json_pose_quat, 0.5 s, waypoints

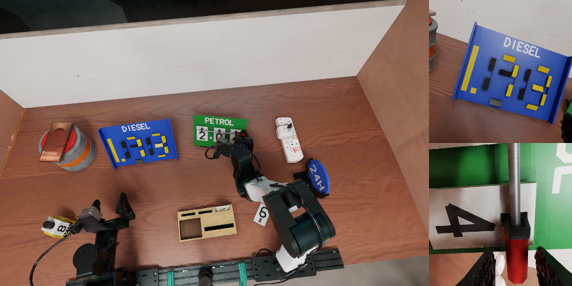R 448 -186 109, 92 -20 -34, 33 -7 94, 31. L 240 269 173, 99 3 -10, 6 -94 32, 95. Camera 49 -50 878, 45 -3 -89, -10 -99 -2
{"right": {"position": [0.448, -0.186, 0.109], "rotation": [0.449, 0.638, 0.512, 0.359], "gripper": 0.031}, "left": {"position": [0.240, 0.269, 0.173], "rotation": [0.099, 0.730, 0.133, 0.663], "gripper": 0.095}}

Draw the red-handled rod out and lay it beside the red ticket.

{"right": {"position": [0.448, -0.186, 0.110], "rotation": [0.451, 0.637, 0.510, 0.361], "gripper": 0.004}}
